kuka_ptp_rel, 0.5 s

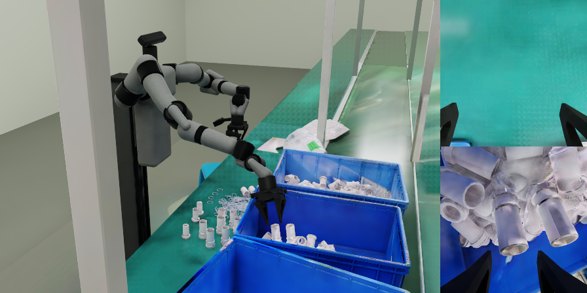R joints -48 22 -15 -40 -80 3 -56, 630 -480 147, 33 -52 -79, 93 6 35, 39. L joints -4 73 -7 -142 -25 -49 -92, 309 176 140, 1 -1 -100, -1 100 -1, 89. Camera 894 -1727 848, -31 89 -34, 94 33 0

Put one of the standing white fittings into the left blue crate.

R: PTP_REL {A1 -8.01, A2 13.70, A3 -30.30, A4 -15.66, A5 28.67, A6 11.90, A7 -4.35}
R: GRIP(38.8)
